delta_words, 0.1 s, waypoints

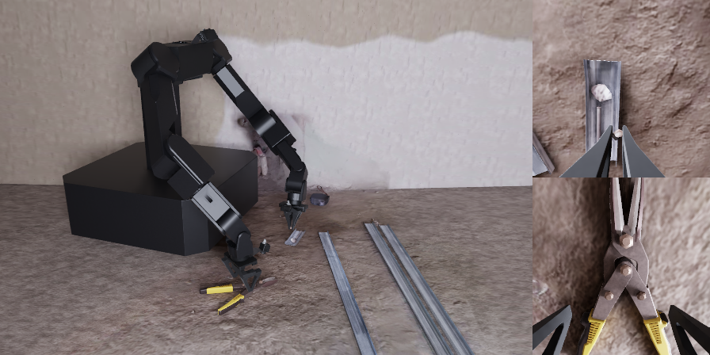R -75 836 1337, 6 100 4, 54 0 -84, 95. L 98 831 1717, -10 97 -22, -94 -2 34, 10. Camera 878, 0 34 94, 100 0 0

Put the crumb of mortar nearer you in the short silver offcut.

R left 1 tipaway 0 open 2 L right 12 down 9 near 8 tipnear 1 cw 1 tipright 1 close 10
